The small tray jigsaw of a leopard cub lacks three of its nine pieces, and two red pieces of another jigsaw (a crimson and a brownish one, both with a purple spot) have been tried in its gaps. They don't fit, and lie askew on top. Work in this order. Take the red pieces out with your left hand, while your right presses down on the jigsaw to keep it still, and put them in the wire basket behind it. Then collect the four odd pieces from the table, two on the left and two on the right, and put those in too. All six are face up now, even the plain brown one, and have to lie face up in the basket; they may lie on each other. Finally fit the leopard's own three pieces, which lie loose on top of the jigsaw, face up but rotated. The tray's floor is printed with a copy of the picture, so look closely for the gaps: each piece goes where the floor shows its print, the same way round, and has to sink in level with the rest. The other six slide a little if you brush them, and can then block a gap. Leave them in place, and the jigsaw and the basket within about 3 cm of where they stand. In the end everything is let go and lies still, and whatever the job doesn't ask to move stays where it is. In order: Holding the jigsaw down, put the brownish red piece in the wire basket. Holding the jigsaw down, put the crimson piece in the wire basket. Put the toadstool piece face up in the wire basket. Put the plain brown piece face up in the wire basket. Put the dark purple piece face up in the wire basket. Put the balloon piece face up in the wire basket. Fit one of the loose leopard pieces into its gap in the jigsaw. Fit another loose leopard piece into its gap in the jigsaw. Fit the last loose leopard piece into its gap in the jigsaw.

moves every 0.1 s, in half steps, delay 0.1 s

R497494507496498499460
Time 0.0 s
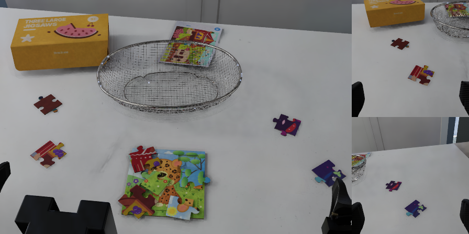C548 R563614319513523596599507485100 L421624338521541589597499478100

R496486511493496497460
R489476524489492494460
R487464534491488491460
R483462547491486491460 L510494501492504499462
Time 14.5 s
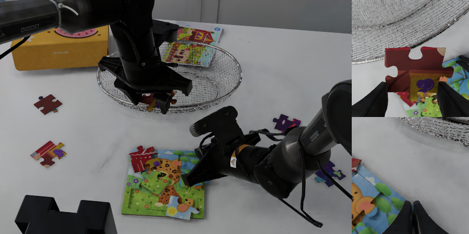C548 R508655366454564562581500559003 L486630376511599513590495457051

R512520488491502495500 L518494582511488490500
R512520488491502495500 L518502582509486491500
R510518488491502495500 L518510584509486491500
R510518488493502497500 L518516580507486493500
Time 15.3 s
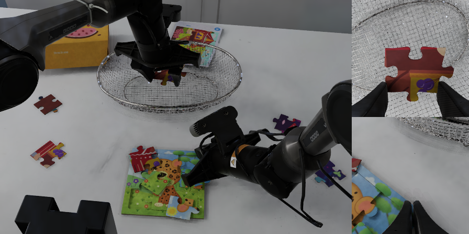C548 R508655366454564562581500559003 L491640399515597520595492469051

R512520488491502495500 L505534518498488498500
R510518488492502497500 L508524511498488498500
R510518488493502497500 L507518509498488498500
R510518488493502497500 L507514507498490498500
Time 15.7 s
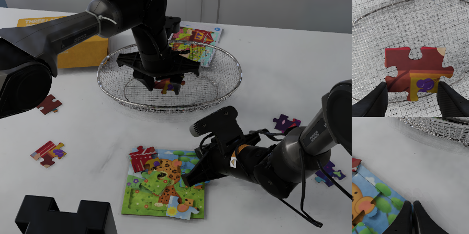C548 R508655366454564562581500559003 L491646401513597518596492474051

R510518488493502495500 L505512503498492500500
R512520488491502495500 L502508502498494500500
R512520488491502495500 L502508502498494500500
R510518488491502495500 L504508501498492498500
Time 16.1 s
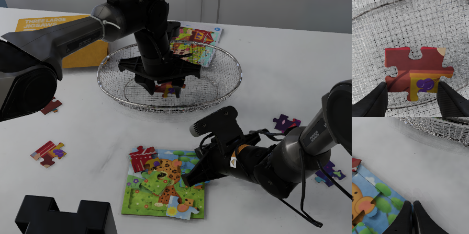C548 R508655366454564562581500559003 L491649401512598518597492477051

R510518488493502497500 L504506499498494498500
R510518488493502497500 L502502500
R510518488493502497500 L502500502498496500500
R512520488491502495500 L502500502498496500514
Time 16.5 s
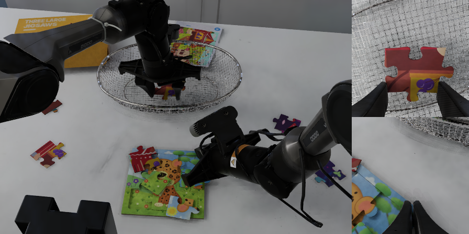C548 R508655366454564562581500559003 L491650401512598517597492479051

R512520488491502495500 L502498502498496500511
R510520488491502495500 L502496500498498500505
R510518488492502497500 L502494500
R510518488493502497500 L502494500
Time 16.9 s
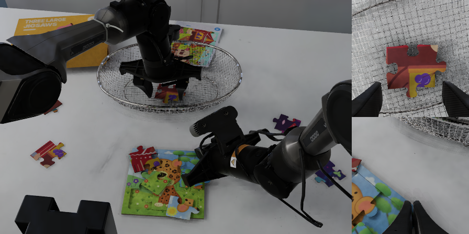C548 R508655366454564562581500559003 L492651402511598516597492479063

R510518488493502497500 L502496498
R510518488493502495500 L502496498
R512520488491502495500
R512520488491502495500
R510518488491502495500
R510518488493502497500
R510518488493502497500
R510518488493502497500
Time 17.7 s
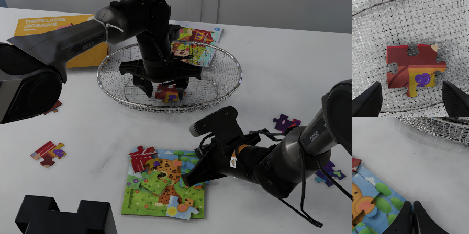C548 R508655366454564562581500559003 L491651401511598516598492479063

R512520488491502495500
R510520488491502495500
R510520488491502495500
R510518488492502497500
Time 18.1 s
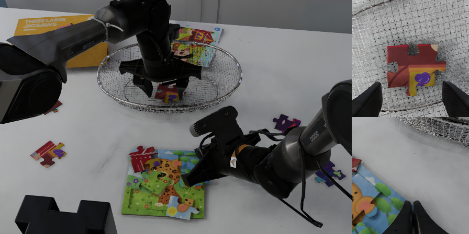C548 R508655366454564562581500559003 L491650401511598516598492480063

R510518488492502497500
R512518488493502497500
R512518488493502495500
R510518488493502495500
R512520488491502495500
R510518488491502495500
R510518488493502497500 L500476500506500497500
R510518488493502497500 L500452502509500495500
R510518488493502497500 L499416490510490488500
R512520488491502495500 L495388480510482484500
R510520488491502495500 L490406457504478487500
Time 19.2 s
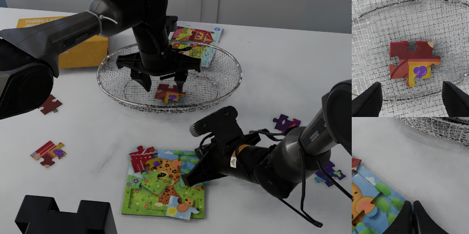C548 R508655366454564562581500559003 L491643400513597519598490483063

R510520488491502495500 L487432437497478492500
R510518488492502497500 L486460429492480497500
R510518488493502497500 L484482421488482500500
R510518488493502497500 L482496416486482502500
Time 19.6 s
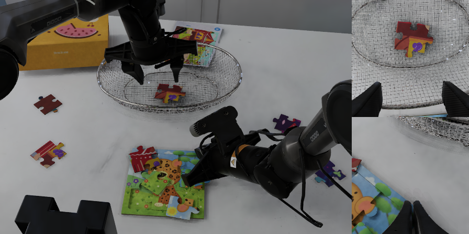C548 R508655366454564562581500559003 L488631391514597519599486495063

R510518488493502495500 L479502414484482504500
R512520488491502495500 L482514416485482506500
R512520488491502495500 L480524418485482508500
R510518488491502495500 L480530420483482509500
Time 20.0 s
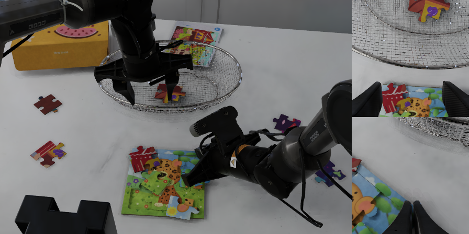C548 R508655366454564562581500559003 L485631378509599512599490507063

R510518488493502497500 L483548438487482508500
R510518488493502497500 L490558457491482505500
R510518488493502497500 L494558471494484503500
R512520488491502495500 L497552478496486503500
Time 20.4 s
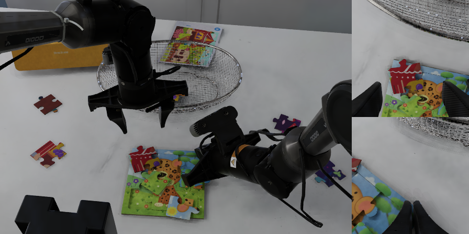C548 R508655366454564562581500559003 L482639368503600505598496518063

R512520488491502495500 L500536486496492503500
R510520488491502495500 L501534490496492503500
R510518488492502497500 L501534492496490503500
R510518488493502497500 L501536492496488503500
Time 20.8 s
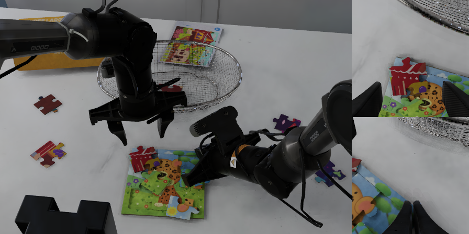C548 R508655366454564562581500559003 L481644366502600503597497524063

R510518488493502497500 L499534490496490503500
R510518488493502495500 L499532492496492503500
R512520488491502495500 L499526492496494503500
R512520488491502495500 L501524494496494503500
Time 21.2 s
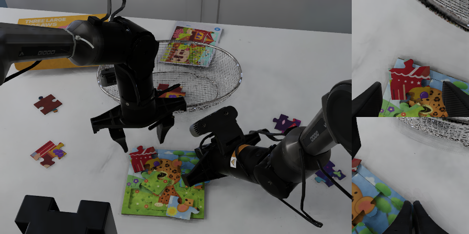C548 R508655366454564562581500559003 L481647365500600502595499530063

R510518488491502495500 L501526494496492503500
R510518488493502497500 L501522494498494502500
R510518488493502497500 L503518495
R510518488493502497500 L503514495
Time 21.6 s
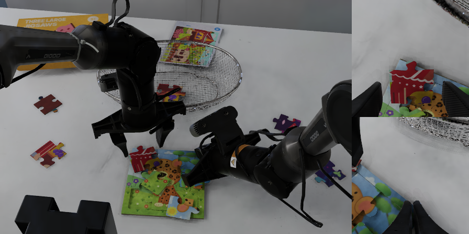C548 R508655366454564562581500559003 L481650365499600501594501534063

R512520488491502495500 L501512496
R512520488491502495500 L499510496
R510520488491502495500 L499512496
R510518488492502497500 L499512496
R510518488493502497500 L499510496
R510518488493502497500 L499510496
R510518488493502495500 L499510496
R512520488491502495500 L499510496
R510520488491502495500 L499510496
R510518488491502495500 L499508496
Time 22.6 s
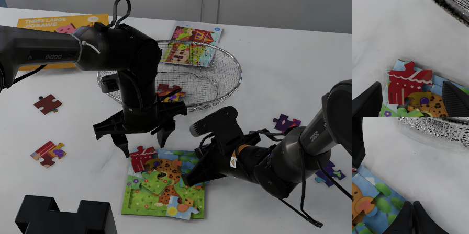C548 R508655366454564562581500559003 L481650365499600501594501534063

R510518488492502497500 L497506496
R510518486492502497500 L498504498
R510518488493502497500
R510518488493502497500
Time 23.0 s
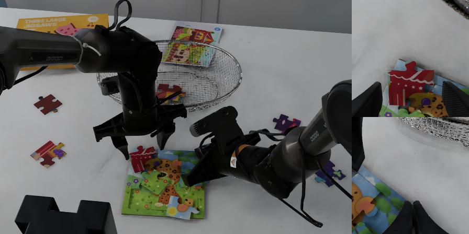C548 R508655366454564562581500559003 L481651364499600501594501534063

R510518488493502495500
R512520488491502495500 L500508500
R510520488491502495500 L500514500
R510518488491502495500 L498512500
R510518488493502497500 L498512500
R510518486492502497500 L500512500
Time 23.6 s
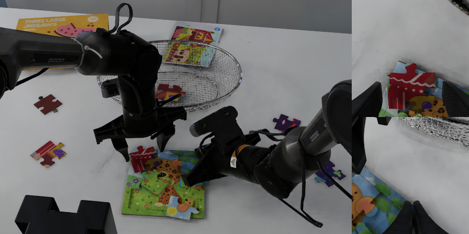C548 R508655366454564562581500559003 L481653364499600501594501534063

R510518488493502497500 L500512500
R510520488491502495500 L500512500
R510518488491502495500 L500508500
R512520488491502495500 L500506500
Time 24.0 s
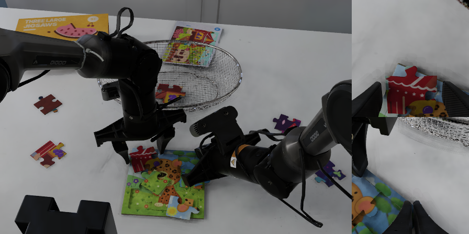C548 R508655366454564562581500559003 L481655364499600501594501534063

R510518488493502497500
R510518488493502497500
R510518488492502497500
R510520488491502495500
R512520488491502495500
R512518488493502495500
R510518488493502497500
R510518488493502497500
R510518488491502495500
R510520488491502495500
R510520488491502495500 L500502500498500500495
R510518488493502497500 L500500500498500500495
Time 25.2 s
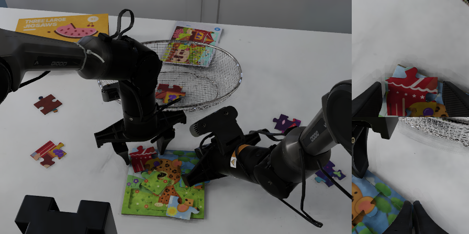C548 R508655366454564562581500559003 L481655364499600501594501534061

R510518486492502497500 L500500500500500500492
R510518488492502497500 L500498502500500500492
R510520488491502495500 L500498502500500498492
R510518488493502495500 L500498500500500500492
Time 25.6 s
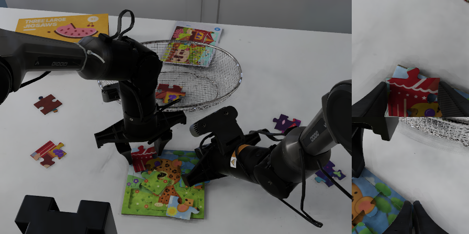C548 R508655366454564562581500559003 L481656364499600501594501534051

R512518488493502495500 L500498500500500500492
R510518488493502497500 L500498500500500500495
R510518488493502497500 L500498500500500500495
R510518488491502495500 L500498500500500500506
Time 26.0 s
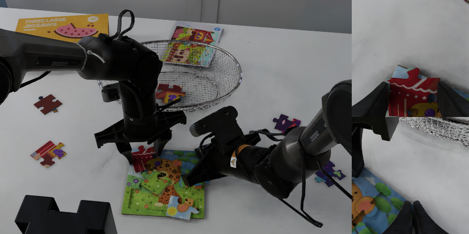C548 R508655366454564562581500559003 L481656364499600501594501534050

R510520488491502495500
R510520488491502495500
R510518488493502497500
R510518486492502497500
R510518488491502495500
R510520488491502495500
R510518488493502497500
R510518488493502495500
R510518488492502497500
R510520488491502495500 L500490502
R510518488491502495500 L500480502
R510518488493502495500 L501458504
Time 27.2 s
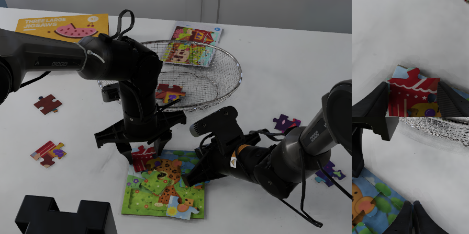C548 R508655366454564562581500559003 L481656364499600501594501534050

R510520486492502497500 L501436508
R510518486492502497500 L502414516505508495500
R510518488493502497500 L499404522509516491500
R510518488493502495500 L498406525513522490500
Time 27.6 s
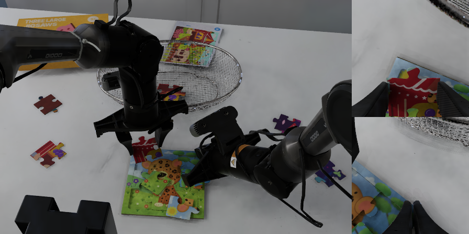C548 R508655366454564562581500559003 L482647365500600501595500532050

R505496495491502495500 L496402545518526487500
R500474502491502495500 L497396565522532487500
R502468502493504497500 L496414581523532489500
R501462506502502500500 L493438588523528493500
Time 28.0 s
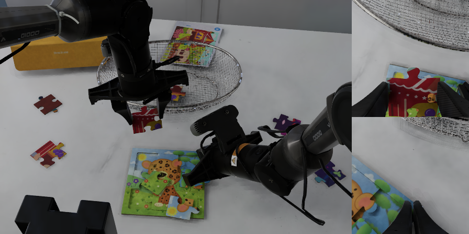C548 R510655365457568560581501558003 L483633373508599510598491516050

R497458510508500503500 L492458584520524495500
R505454520506506501540 L492482586516524498500
R518452526502514500540 L491496588514524502500
R524454529500518498540 L490502586512524502500
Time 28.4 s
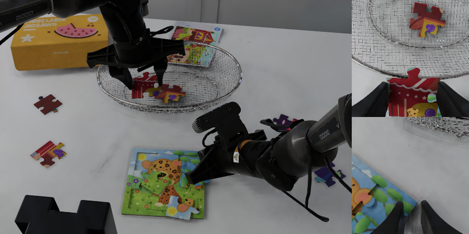C548 R512654364461571559583500556027 L483627387514597519599486500050

R530454536499522496534 L492518582511524504500
R530456540499524496521 L493532578509524507500
R530456542498524498507 L494540570507522507500
R532458542498526500500 L494554557505522507500
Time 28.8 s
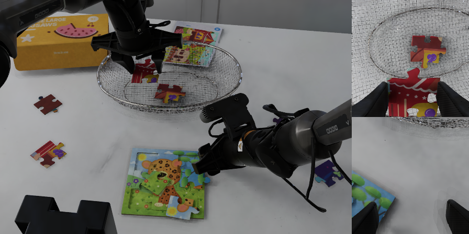C548 R518652367472577558589498546070 L482631400514596522598489486050

R534460541496528501500 L493564548503524510500
R532462540496526499500 L494566541501524510500
R538462541492530499500 L495560537501528510500
R545464544490536501500 L495554533503530510500
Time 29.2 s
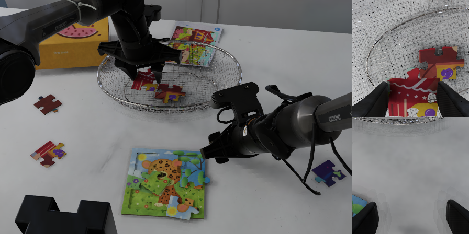C548 R525651370483582555594497533070 L482643406512597519596494473050

R551466545486540502500 L494536525503526508500
R553472545482542503500 L495522521505520505500
R555476543480542503500 L497508519504512501500
R554478541480544505500 L496500517504506501500
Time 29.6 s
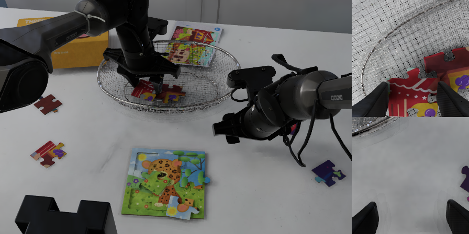C548 R534649375496588547599497513070 L481650408510598517591498459050

R554478541481544507500 L496494515504502499514
R554478541481544509500 L494492513502500500513
R554480541479544511500 L494494511502500500506
R552482539481542511500 L493494509
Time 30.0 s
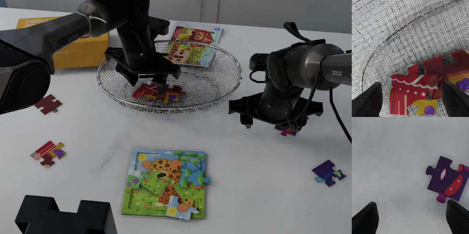C548 R544650380505594533599499489070 L482651409511598517590498457062

R535482529489530508500 L493496507
R528486526491526507500 L491496507
R522488527491522507500 L493496507
R522488529493522509500 L493496507
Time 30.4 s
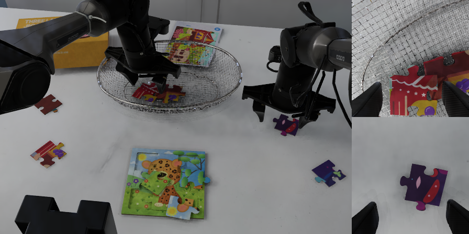C548 R551651383507598520596499473070 L482651409511598518590498457062

R520488525495520509500 L493496507
R511484523499514506500 L493496507
R507486519497512507500 L493496507
R503490518493514507500 L493496507
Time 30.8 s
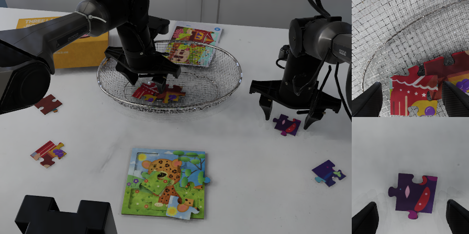C548 R554652384505599512593500464070 L482650409511598518590498457062

R503492518491516507500 L495498505
R502492516491516507500
R500490516493514507500
R498488516495512507500
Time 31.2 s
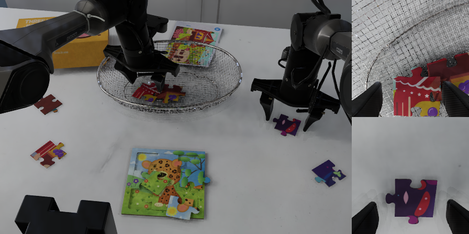C548 R555655385502600503591499458070 L481650410511598518590498457062

R498486516499510504500
R498484516503508504500
R500480516505506503500
R500478516506504501500
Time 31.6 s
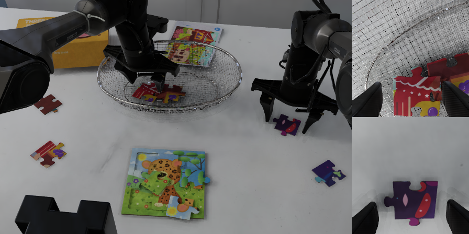C548 R555656384500600498589499455070 L481650410511598518590498457062

R499478518508504501500
R499478518508502501500
R499478518508502501500
R499478518508502501500
R499480518508502501500
R499480518508502501500
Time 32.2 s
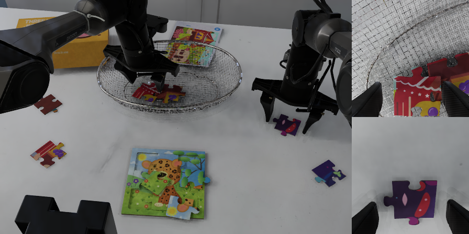C548 R555656384500600498589499455070 L481650410511598518590498457062

R500482514508502501500
R500484512506502501500
R500484512506502501500
R500484512506502499500
R500484512506502499500
R500484512506502499500
R498484512506502501500
R498484512506502501500
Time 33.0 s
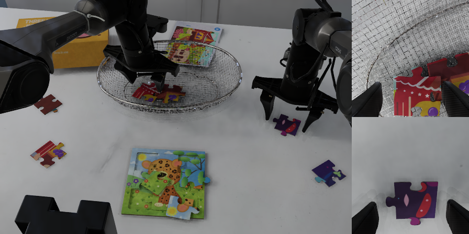C548 R555655385500600499589500454070 L481650410511598518590498457062

R499486510506502501500
R499488508
R499488508
R499488510
R499488508
R499488508
R499488508
R499488508
R499488508
R499494506 L500482500504500497500
R499500504504504499500 L500466500506500497500
R500504502 L496438501507488491500
R500508502 L494414501510474486500
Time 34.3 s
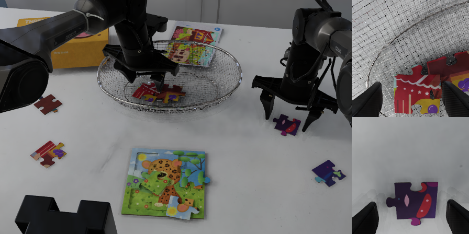C548 R555655385500600499588500453070 L481648409511598519591498458062

R499506504 L494428501506476487500
R499506504 L477434497504470487500
R499506504 L461436494503466490500
R498506502 L465452495501472492500
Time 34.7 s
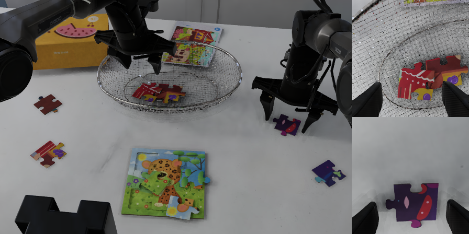C548 R555656385500600499588500453070 L479637410513596523595494469062

R498510500 L453460495499470492500
R498516500 L436472489495468495500
R498514500 L448482489493474497500
R498516500 L442486490493472497500
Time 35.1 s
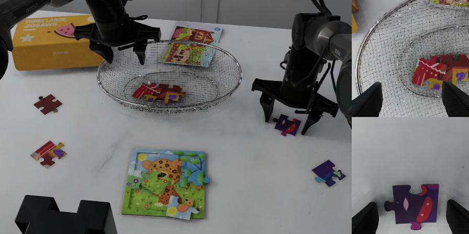C548 R555657385500600499588500453070 L470632409512596524599492485062

R498518498 L431490486492468497500
R498518498 L445494484492474497500
R498520498 L437496485493470497500
R499522496 L431496484493466497500
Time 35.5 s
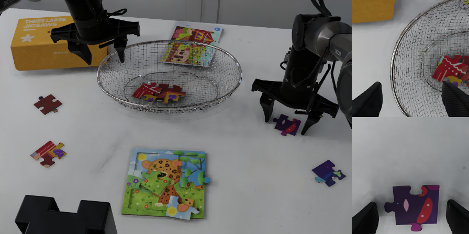C548 R555657385500600500588501453070 L460631407509597521600491500062

R497522496 L447496485495472497500
R497520496 L442500490493470497500
R499520496 L436508489492468497500
R499522496 L450508491494474499500
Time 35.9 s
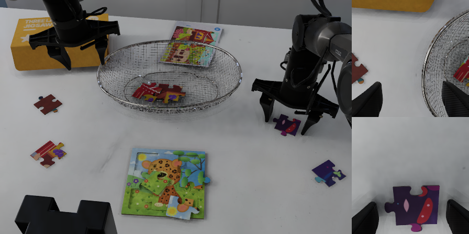C548 R555657385500600501588501452070 L450631405505598518598492516062

R497520496500500500495 L444518488492470499500
R497520496500500500495 L439526485488466500500
R497520496500500500492 L454520487490474499500
R496520499500500500492 L452530489488470500500
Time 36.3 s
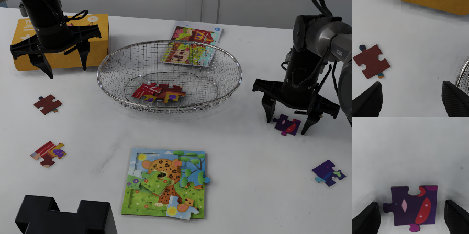C548 R556657385500600501588501452065 L440635403503599513594493532062

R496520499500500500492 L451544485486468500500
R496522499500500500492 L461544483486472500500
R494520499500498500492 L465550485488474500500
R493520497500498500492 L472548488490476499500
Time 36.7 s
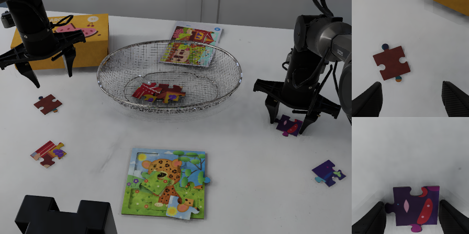C548 R556657385500600501588501452054 L433640402500600507589496546062

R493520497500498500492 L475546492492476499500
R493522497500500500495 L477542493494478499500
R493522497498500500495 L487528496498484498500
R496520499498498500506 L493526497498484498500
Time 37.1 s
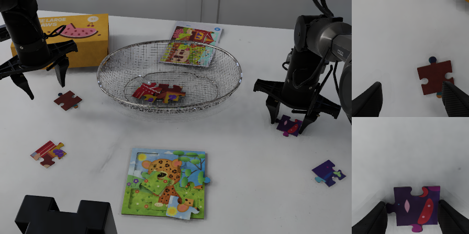C548 R556657385500600501588501452052 L428646401499600503583499556062

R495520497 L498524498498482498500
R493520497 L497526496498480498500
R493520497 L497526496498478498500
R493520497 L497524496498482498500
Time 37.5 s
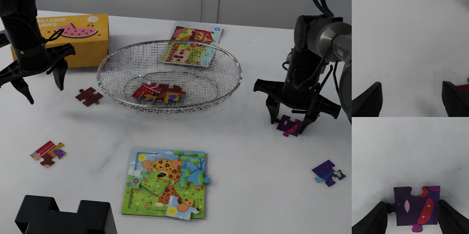C548 R556657385500600501588501452052 L427649400499600502578500562062

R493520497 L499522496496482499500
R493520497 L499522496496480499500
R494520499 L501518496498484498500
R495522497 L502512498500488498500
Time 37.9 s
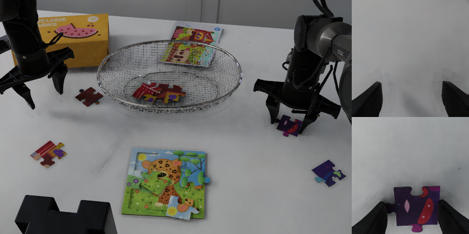C548 R556657385500600501588501452053 L427652400498600500573501569062

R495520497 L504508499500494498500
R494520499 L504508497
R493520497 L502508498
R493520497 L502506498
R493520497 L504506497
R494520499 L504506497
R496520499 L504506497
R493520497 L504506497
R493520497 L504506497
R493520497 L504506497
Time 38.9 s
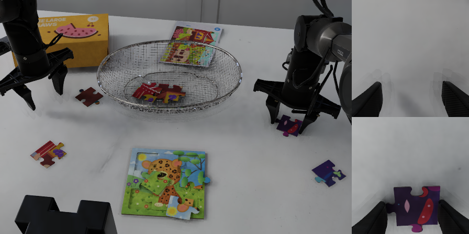C548 R556657385500600501588501452053 L426652400498600500571501570062

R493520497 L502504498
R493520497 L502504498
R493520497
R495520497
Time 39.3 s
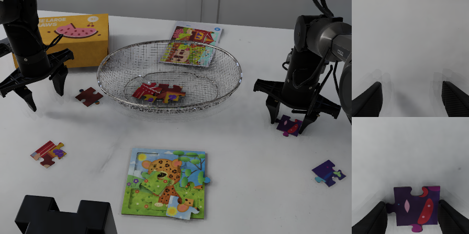C548 R556657385500600501588501452053 L427653400499600500570501571062

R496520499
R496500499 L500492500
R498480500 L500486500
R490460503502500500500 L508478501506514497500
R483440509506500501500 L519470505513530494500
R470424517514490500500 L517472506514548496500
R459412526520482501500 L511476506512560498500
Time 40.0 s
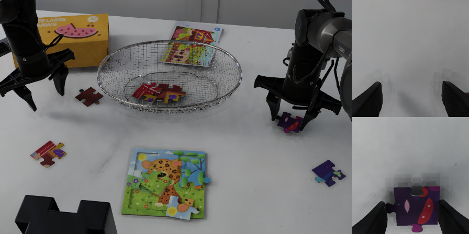C548 R556653385500600501588501452053 L428652400501600501575499566062

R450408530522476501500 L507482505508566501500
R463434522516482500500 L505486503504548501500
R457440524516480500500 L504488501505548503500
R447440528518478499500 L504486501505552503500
